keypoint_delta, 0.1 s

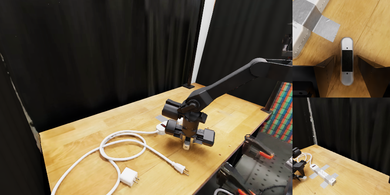R 195 444 491, 16 91 37, 92 0 -39, 45. Camera 460, 2 44 90, 100 -3 0

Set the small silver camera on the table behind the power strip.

R500501500542500483458500518
